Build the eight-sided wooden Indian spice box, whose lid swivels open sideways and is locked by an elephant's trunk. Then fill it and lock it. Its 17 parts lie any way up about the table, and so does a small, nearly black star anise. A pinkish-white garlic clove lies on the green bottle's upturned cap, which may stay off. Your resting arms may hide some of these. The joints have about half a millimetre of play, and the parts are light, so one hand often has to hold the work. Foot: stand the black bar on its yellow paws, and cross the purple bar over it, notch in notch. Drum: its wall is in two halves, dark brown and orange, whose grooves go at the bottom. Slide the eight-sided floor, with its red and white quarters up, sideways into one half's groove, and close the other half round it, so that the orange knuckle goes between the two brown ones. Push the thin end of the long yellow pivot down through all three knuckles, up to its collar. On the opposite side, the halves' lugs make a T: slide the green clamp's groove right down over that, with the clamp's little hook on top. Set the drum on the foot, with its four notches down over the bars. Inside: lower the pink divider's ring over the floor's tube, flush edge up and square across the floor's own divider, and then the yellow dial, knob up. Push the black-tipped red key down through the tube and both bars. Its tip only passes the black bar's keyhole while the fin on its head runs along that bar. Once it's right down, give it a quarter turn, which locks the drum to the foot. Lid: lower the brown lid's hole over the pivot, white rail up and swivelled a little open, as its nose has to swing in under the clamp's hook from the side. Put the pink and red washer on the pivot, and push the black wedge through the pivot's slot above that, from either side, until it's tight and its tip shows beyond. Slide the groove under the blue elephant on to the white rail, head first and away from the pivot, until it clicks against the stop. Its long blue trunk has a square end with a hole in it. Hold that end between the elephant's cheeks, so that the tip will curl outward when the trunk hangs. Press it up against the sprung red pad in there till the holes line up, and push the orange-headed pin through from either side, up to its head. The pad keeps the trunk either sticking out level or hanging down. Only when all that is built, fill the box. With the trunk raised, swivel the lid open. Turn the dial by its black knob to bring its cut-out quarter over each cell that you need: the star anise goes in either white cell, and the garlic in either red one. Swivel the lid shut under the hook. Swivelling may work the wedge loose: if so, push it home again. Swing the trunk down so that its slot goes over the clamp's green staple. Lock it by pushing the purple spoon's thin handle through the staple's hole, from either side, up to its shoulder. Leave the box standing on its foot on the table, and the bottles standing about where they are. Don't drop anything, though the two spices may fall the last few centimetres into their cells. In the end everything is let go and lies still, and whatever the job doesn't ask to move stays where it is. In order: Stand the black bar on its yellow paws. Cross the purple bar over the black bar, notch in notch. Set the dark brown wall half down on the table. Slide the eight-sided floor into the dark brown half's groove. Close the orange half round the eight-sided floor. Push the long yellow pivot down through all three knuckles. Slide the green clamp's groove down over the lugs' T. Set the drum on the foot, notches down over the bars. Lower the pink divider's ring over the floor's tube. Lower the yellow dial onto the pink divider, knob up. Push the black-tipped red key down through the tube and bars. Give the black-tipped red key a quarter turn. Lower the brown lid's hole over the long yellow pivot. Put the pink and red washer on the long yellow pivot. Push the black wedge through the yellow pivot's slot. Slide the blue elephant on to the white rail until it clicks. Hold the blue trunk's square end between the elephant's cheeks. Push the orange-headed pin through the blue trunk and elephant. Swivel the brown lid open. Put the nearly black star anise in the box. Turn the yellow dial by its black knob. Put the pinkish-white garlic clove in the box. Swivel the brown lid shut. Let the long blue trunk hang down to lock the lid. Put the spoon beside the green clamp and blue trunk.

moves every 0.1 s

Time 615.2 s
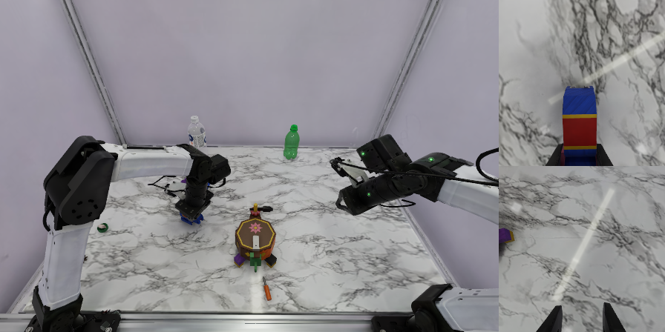C540 R564624361475585547588500547028 L456656372477596514549499587027

L498506498
L498505497
L498503498
L499502499
